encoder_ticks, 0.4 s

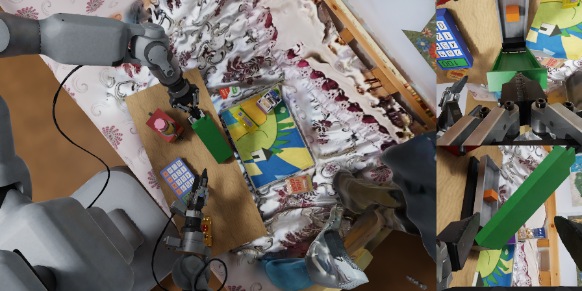R joints -8 20 -80 131 -12 -23 21, 361 -29 247, 69 64 -35, 47 -2 88, 73. L joints 124 45 -68 -92 112 1 -49, 464 106 293, -6 -65 -75, 100 -7 -2, 0. Camera 438 -45 1390, 2 5 -100, 78 -63 -1
1956,2281,1140,3542,1908,1783,2283,73,3458,2565,1277,1000,3320,2055,1491,0

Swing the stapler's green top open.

1956,2281,1140,3542,1908,1783,2283,72,3418,2625,1248,960,3250,1996,1528,0
